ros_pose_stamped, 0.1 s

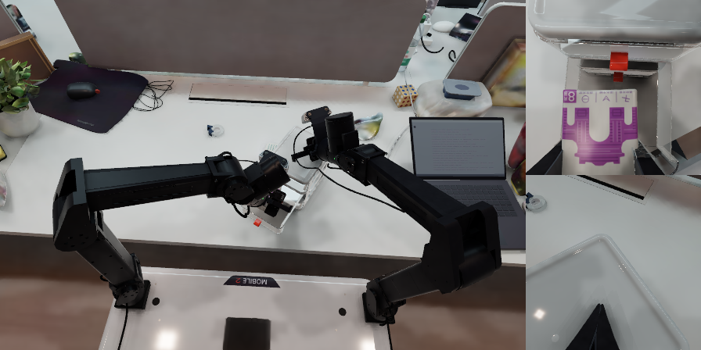R 389 -127 168, 70 33 -64, 43 -90 0, 0. L 225 -9 146, 45 -22 -87, -45 -89 -1, 43. Camera -164 -14 828, 55 1 -83, 5 -100 2
right_pose: {position: {x: 0.3886, y: -0.1269, z: 0.1681}, orientation: {x: -0.882, y: -0.199, z: -0.417, w: 0.091}}
right_gripper: {position: 0.0000}
left_pose: {position: {x: 0.2252, y: -0.0094, z: 0.1458}, orientation: {x: 0.939, y: -0.225, z: 0.254, w: 0.054}}
left_gripper: {position: 0.0432}

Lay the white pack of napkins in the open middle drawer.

right_pose: {position: {x: 0.3860, y: -0.1280, z: 0.1634}, orientation: {x: -0.889, y: -0.198, z: -0.404, w: 0.087}}
left_pose: {position: {x: 0.2256, y: -0.0215, z: 0.1224}, orientation: {x: 0.931, y: -0.250, z: 0.259, w: 0.063}}
left_gripper: {position: 0.0000}
